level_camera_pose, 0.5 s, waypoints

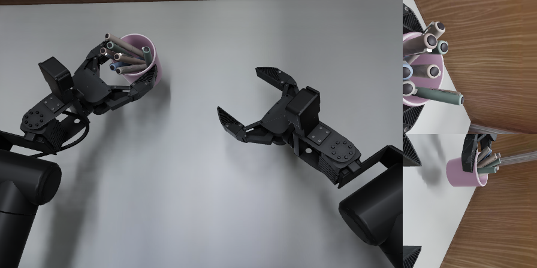R 30 580 204, -68 36 64, 70 3 72, 108. L -161 570 273, 64 27 72, 75 -1 -66, 90. Camera 719, -6 98 17, 100 6 0
R507645301432536564570503572108 L460643318564527572575499434090

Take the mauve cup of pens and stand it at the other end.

R501647305421530554557502582108 L479641317579526556558500419074
